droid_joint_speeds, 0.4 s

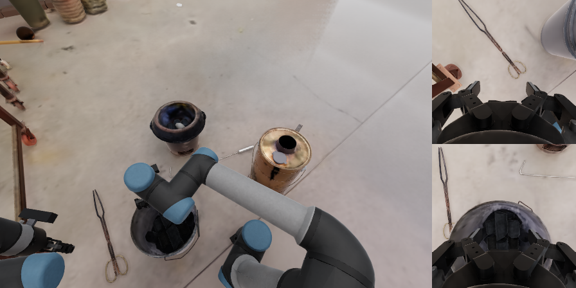R joints -157 -109 116 -104 -94 28, 303 -45 296, 14 -1 -99, -9 -100 0, 85. L joints -205 -117 115 -88 -91 17, 327 299 320, 0 -1 -100, -66 -75 1, 85. Camera -28 -92 1035, 48 -32 -82, -55 -84 0

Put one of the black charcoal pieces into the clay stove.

[-0.01, 0.00, 0.00, -0.01, 0.01, 0.00, 0.00, 0.00, 0.00, 0.00, 0.00, 0.00, 0.00, 0.00]
